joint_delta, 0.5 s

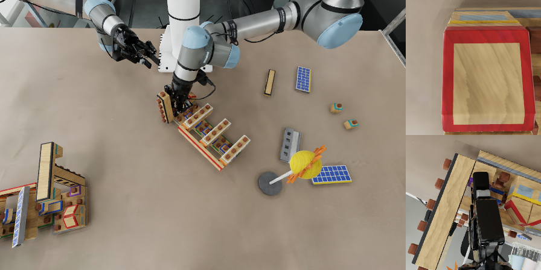R joints -9 -81 97 15 38 166, 248 -119 176, 68 70 -22, -73 60 -32, 43. L joints -18 -133 -85 -117 -91 -210, 377 -53 44, 25 -29 -93, 76 65 0, 32. Camera 800 5 697, -43 7 -90, 6 100 5

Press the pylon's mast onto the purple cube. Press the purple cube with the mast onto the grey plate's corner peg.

R500500500500500500499 L502503504494501499468
